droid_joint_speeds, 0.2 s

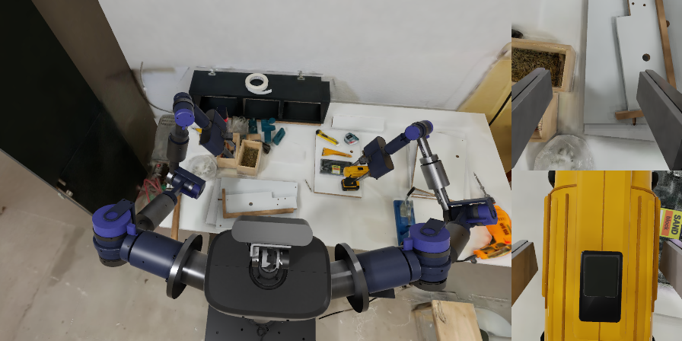R joints 139 -35 -113 -85 87 107 -63, 483 -397 166, -5 39 -92, 99 13 0, 70. L joints 27 93 -79 -100 -53 135 18, 457 163 326, 0 -45 -89, -100 0 0, 50. Camera -189 19 1314, 49 3 -87, 7 -100 0

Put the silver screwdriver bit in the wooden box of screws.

[0.00, 0.00, 0.01, -0.02, 0.01, -0.02, 0.00, 0.22, 0.00, 0.00, 0.00, 0.00, 0.00, 0.00, 0.00, 0.44]
